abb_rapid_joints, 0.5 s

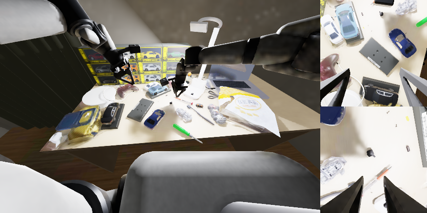R joints -88 29 -81 -90 19 39 -67, 510 -42 72, -1 6 -100, 98 18 0, 35. L joints -87 72 -64 -109 40 41 -68, 468 201 204, 12 -41 -91, -95 -31 1, 89. Torso joints 440. Base. Camera 65 61 419, 70 0 -72, 0 -100 0
T_ROB_R: MoveAbsJ [-88.5,28.9,-80.6,-90.4,18.9,38.6,-66.8], vmax, fine, tool0;
T_ROB_R: g_MoveTo 35.2;
T_ROB_L: MoveAbsJ [-86.8,72.2,-64.0,-108.9,39.9,41.1,-67.7], vmax, fine, tool0;
T_ROB_L: g_MoveTo 89.3;
Set_torso [440.0];
Set_base [0.0,0.0,0.0];

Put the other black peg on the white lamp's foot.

T_ROB_R: MoveAbsJ [-85.6,25.3,-81.7,-91.3,9.7,30.9,-68.8], vmax, fine, tool0;
T_ROB_R: g_MoveTo 35.9;
Set_base [0.0,0.0,0.1];
